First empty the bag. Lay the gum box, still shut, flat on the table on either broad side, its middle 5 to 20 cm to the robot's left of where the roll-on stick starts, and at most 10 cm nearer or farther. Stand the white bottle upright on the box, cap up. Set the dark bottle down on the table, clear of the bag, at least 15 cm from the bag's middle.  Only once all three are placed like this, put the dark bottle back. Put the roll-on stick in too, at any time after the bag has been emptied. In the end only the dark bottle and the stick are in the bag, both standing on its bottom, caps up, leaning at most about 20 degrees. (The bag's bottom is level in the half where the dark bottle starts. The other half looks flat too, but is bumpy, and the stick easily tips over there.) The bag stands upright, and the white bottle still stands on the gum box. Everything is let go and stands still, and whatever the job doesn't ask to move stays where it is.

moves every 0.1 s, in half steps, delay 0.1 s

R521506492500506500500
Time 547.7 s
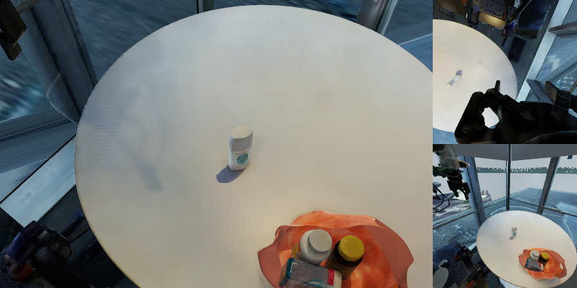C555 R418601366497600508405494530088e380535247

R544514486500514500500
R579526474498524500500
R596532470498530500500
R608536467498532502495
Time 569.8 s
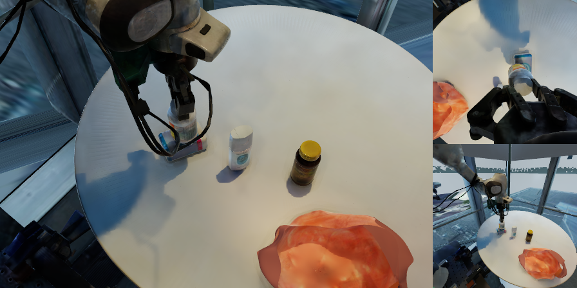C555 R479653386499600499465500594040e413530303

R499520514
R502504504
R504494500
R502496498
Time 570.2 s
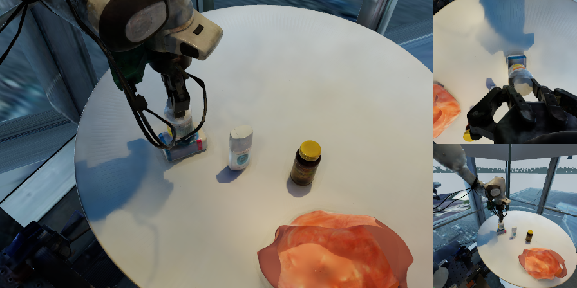C555 R478657389500600499464501593040e413532308

hold
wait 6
R500516504
R499532506
R499540508
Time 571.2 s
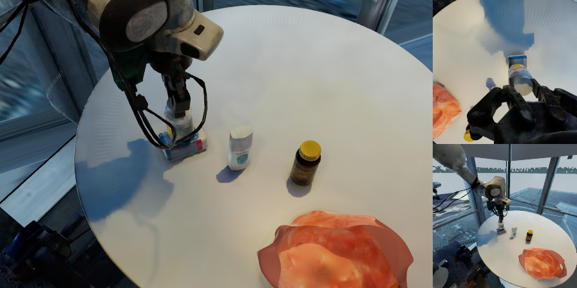C555 R478658389499600499465501594040e413532309

R499534506
R500516504
R500510502
R500506504502500500522
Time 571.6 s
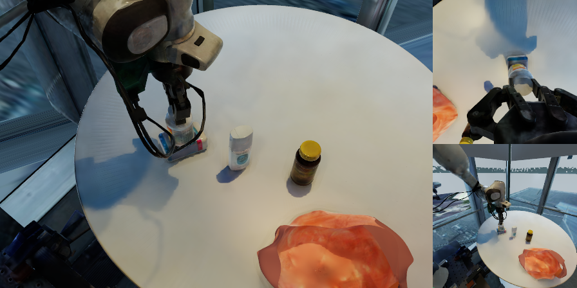C555 R478663390499600499465501594040e414533312

R500506504502500500522
R500506502502500500522
R500506502500502500515
R500504502500502500506
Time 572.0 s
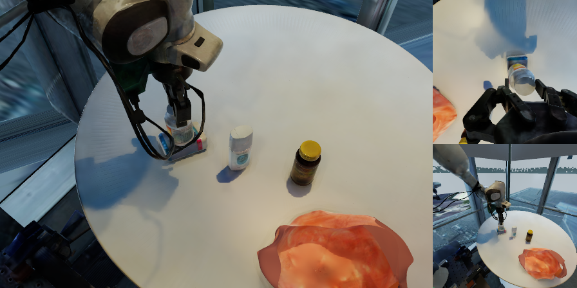C555 R478663390499600499465500594059e414534312

hold
hold
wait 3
R502480498
R506458499
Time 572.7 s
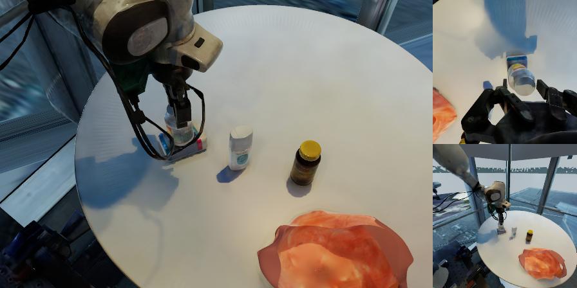C555 R478663390499600500465500594062e414533312

R533436487
R559430478
R592456467
R604480467
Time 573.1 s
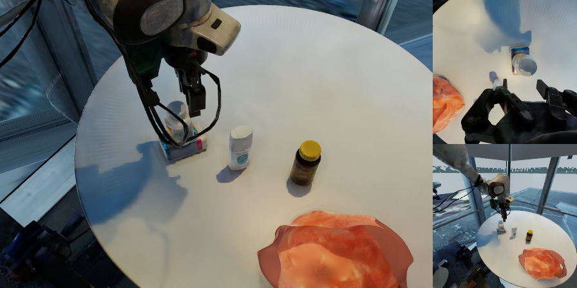C555 R487652387500600500466500594062e415532308

R606502469
R597506474
R564512484
R541522488
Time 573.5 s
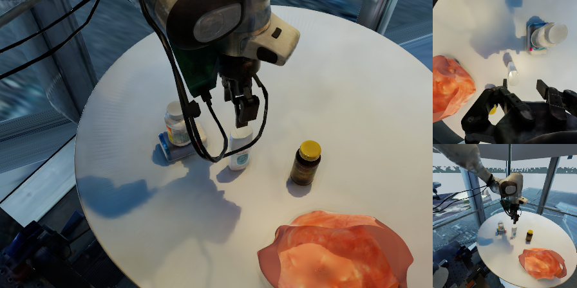C555 R508651381500600500466500594062e422536313

R514518497
R506504501
R498494502
R498494500
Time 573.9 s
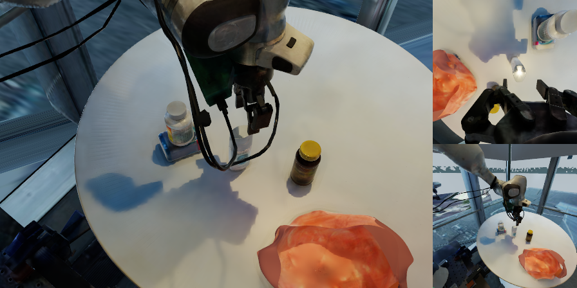C555 R512654380500600499465500594062e424538316

hold
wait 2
R494520495500498500500
R489540493500496500500
R490558497
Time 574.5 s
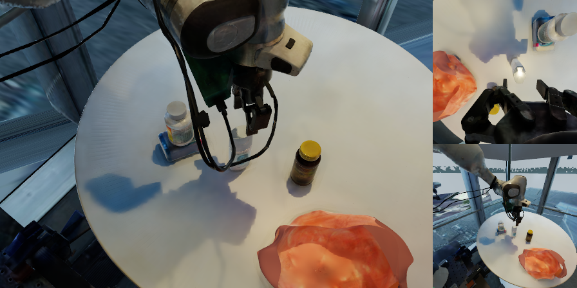C555 R510656379499600499464500593062e424538316

R498560502
R502552502
R502544502
R502522504502500500460
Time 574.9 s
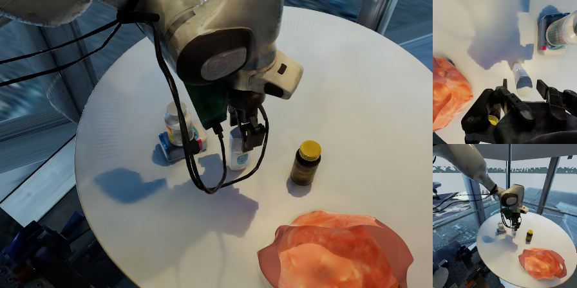C555 R509668379499600499464501593062e426541319

R502506504502500500460
R502498502500500500460
R500498502500500500460
R500500502500500500461
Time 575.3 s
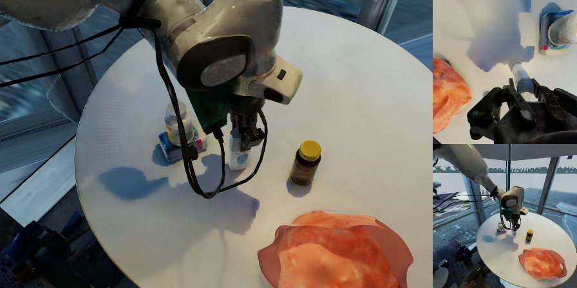C555 R509670379499600499464500593035e427542321

R500500502500500500470
R500500502500500500471
R500500500500500500471
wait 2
R507478493
R512456485
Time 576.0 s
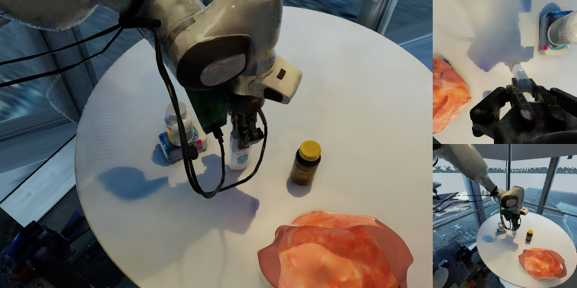C555 R510669379499600499464500593029e426541320

R531434453500504500490
R546432426500510500490
R560444404500512500490
R562452404500510502490
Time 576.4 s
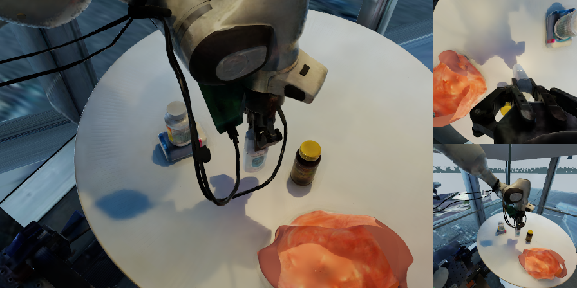C555 R518657368500600500469500595029e426537313

R564454404500510500490
R566454404500510500490
R562454402500510500490
R564454402500510502490
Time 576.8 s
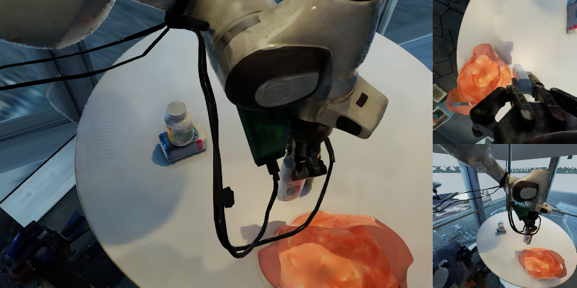C555 R532647347500600500477500597029e429536306

R566456402498510502490
R568460404500510502490
R563498414500510500490
R559528420500510500490
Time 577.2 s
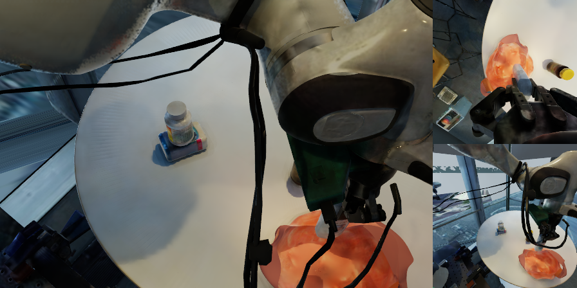C555 R546638326499600500486500599029e434537303

R535556455
R517556488
R501530508
R500506500
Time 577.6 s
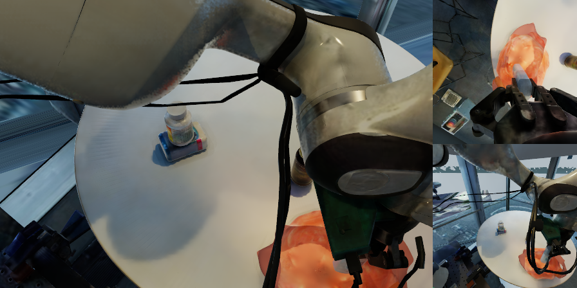C555 R553648317499600499489501599029e440541304

R500494498
hold
hold
hold
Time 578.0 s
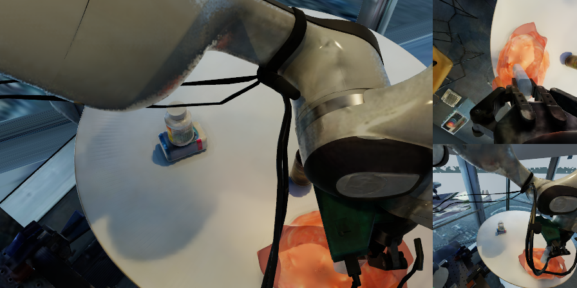C555 R553648317499600499489500599029e441541305

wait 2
R500522500
R500546498
R502570496
R504574496
R505556490
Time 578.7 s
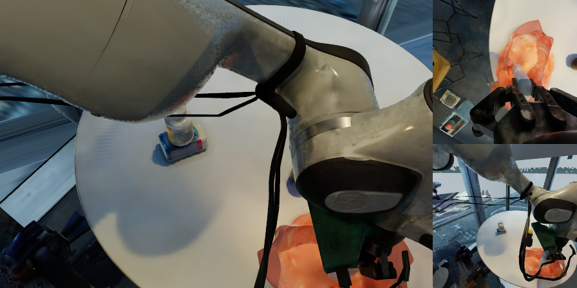C555 R552659317499600499489501599029e443544307

R506542484
R504532484
R503532490
R502522498
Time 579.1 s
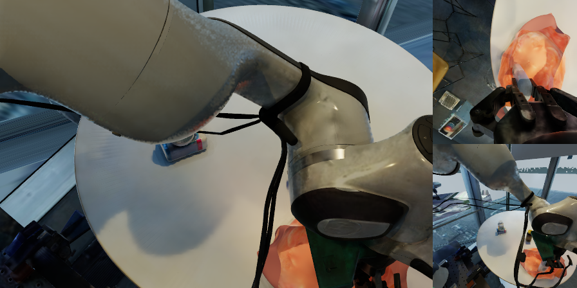C555 R553667313499600499489501599029e447547308

R502510502
R500502500502500500521
R500502500502500500521
R500502500500500500521
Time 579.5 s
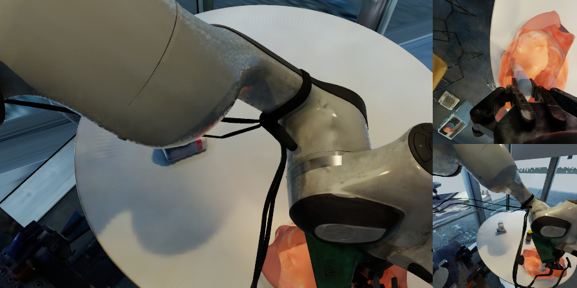C555 R553669313499600500489500599033e448548308

R500502502500500500513
hold
hold
hold
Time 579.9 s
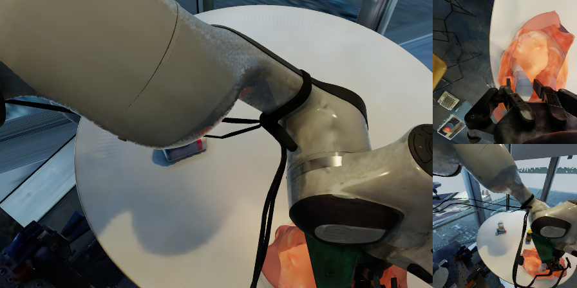C555 R553670314499600500489500599050e447547308

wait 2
R500476500
R500452500
R495412514
R491394527
R484430575498514502500
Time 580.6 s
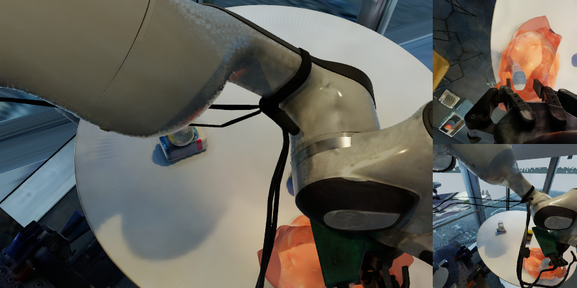C555 R553657315500600500489500599050e444544306

R477474608498528502500
R477510628498528502506
R481508627500526500506
R484502619500526500507
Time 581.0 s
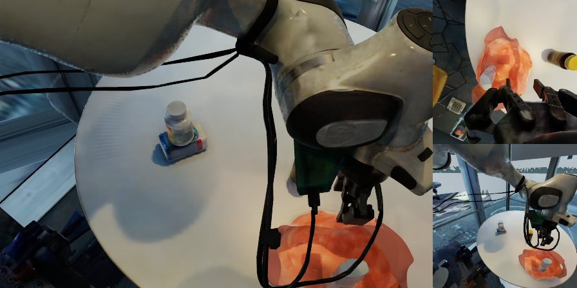C555 R549652339499600500507500600054e440543311

R479504623500526502500
R480512621500528502506
R483516611500530500500
R488524575500516500500
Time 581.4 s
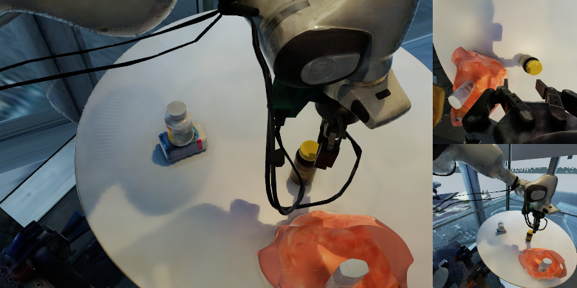C555 R545653364499600500528500596061e439548320

R491532551
R500522516
R504504504
R500494502
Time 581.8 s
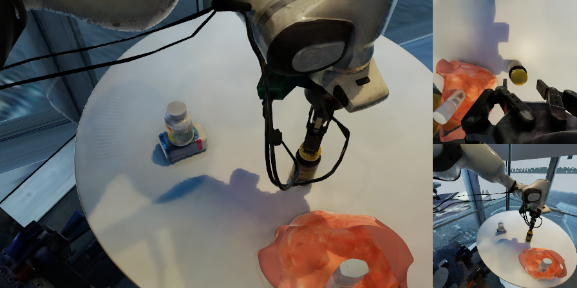C555 R543659373500600500531500595063e440552325

R498496502
hold
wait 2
R502516500
R502532498
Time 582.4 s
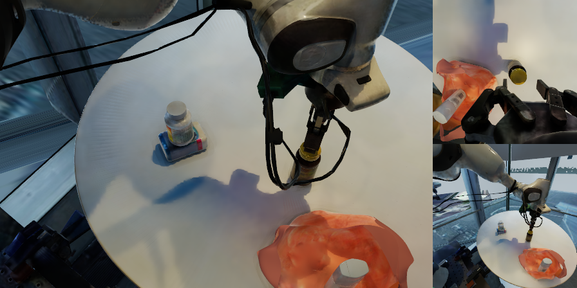C555 R543658373499600500531500595063e440553325

R504550498
R504554500
R502544502
R502536502
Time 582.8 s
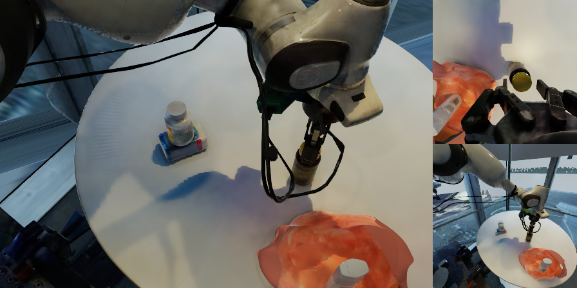C555 R543668373499600500531500595063e442556327

R502518500500500500460
R502506500500500500460
R502498500500500500460
R500498500500500500460
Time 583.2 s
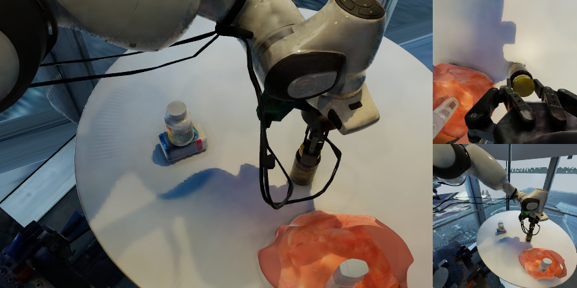C555 R544671373499600500532500595045e443557328

R498500500500500500460
R498500500500500500460
R501480494500500500460
R501460486
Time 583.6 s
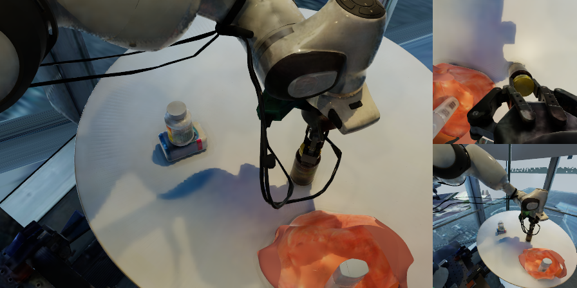C555 R544671373499600500531500595040e443557327

R508436457500508500490
R513428431500516500490
R518434407500522500490
R516442403500524500490
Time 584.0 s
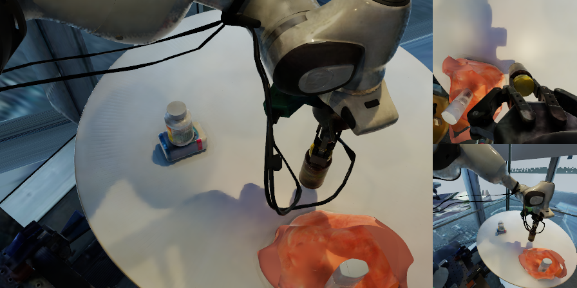C555 R546659362499600501539500592040e441551322

R518448399498524500490
R518448399498524500490
R518450403500526500490
R518454407500528500490
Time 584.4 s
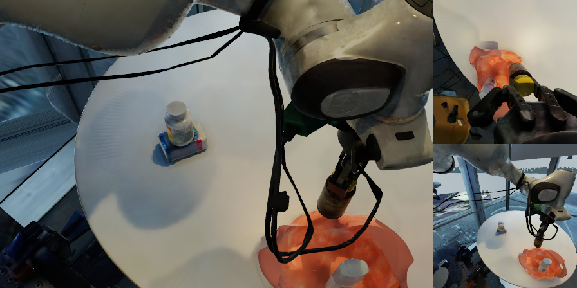C555 R551647341499600501556500583040e440545314

R513474431498518500490
R509490451498506500490
R504500480
R503498492
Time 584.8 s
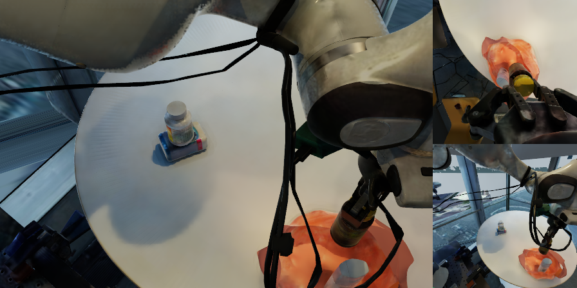C555 R553643327499600500565500576040e439542309

R502496502
hold
hold
hold
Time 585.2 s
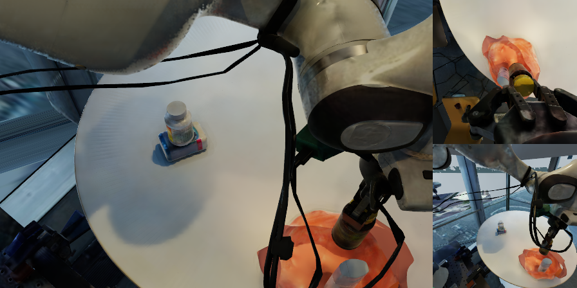C555 R554642327499600500565500576040e440542309

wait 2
R500524500
R500546502
R502576502
R504584502
R502580500
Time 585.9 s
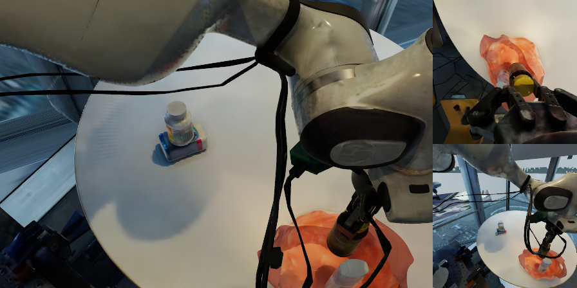C555 R553653327499600500565501576040e442545311

R502574502
R502556502
R504542500
R504528500
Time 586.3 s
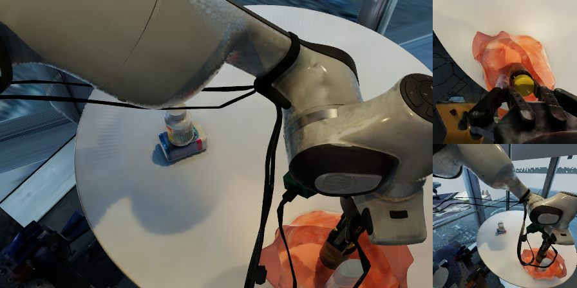C555 R553667327499600500565501576040e446549314

R502526502
R502522502
R502514502
R502504500502500500514
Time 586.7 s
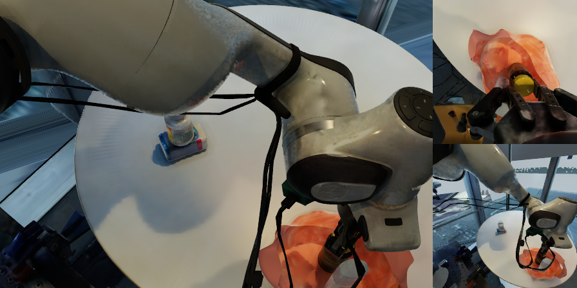C555 R553671327499600500565501576040e447551315

R500502500502500500514
R500502500500500500514
R500502502500500500508
hold
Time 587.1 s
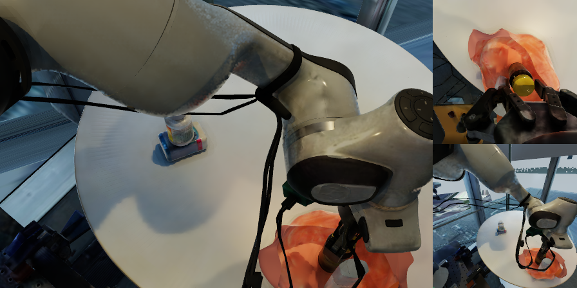C555 R554671327499600500565500576054e447551315

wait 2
R500486500
R500468500
R498442500500500500505
R496430500500500502505
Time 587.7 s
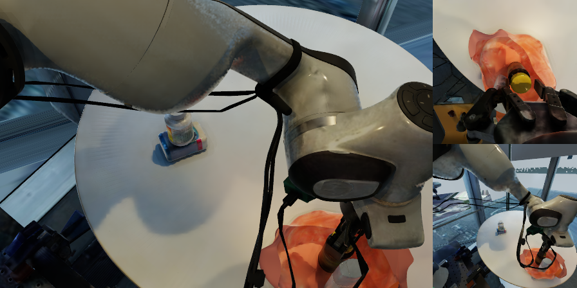C555 R554667327500600500565500576055e446550314

R496426500500500502517
R498426498500500502514
R498438498500500500518
R496452500498500500509
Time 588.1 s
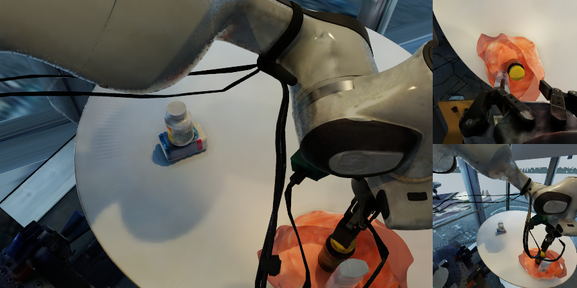C555 R554652327500600501565499576072e442545311

R496480500498500502507
R496496500
hold
hold
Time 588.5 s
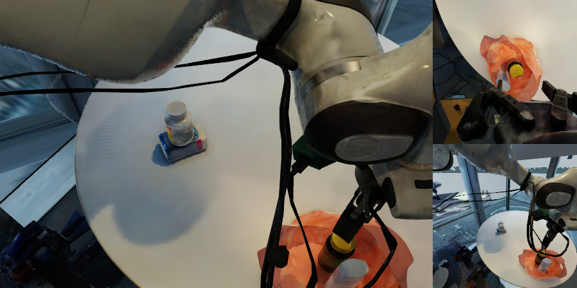C555 R554648327499600500565500576080e441543309

hold
hold
hold
hold
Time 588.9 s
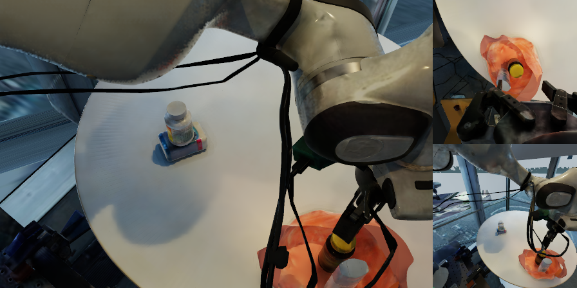C555 R554648327499600500565500576080e441543309

hold
hold
hold
hold
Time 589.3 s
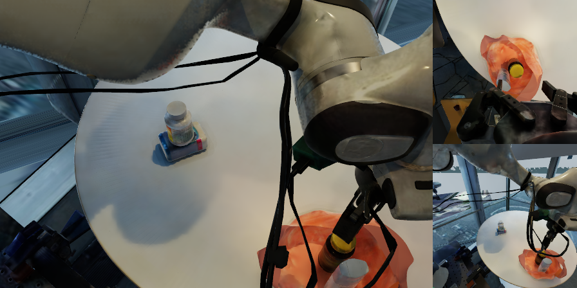C555 R554648327499600500565500576080e441543310

hold
hold
hold
hold
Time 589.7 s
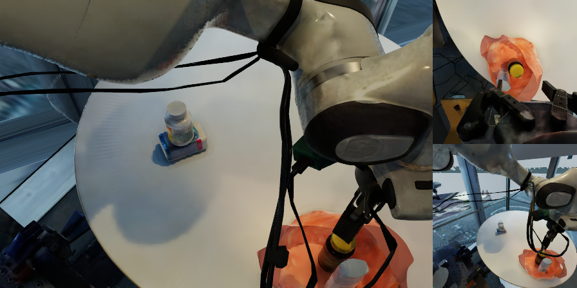C555 R554648327499600500565500576080e441543310

done
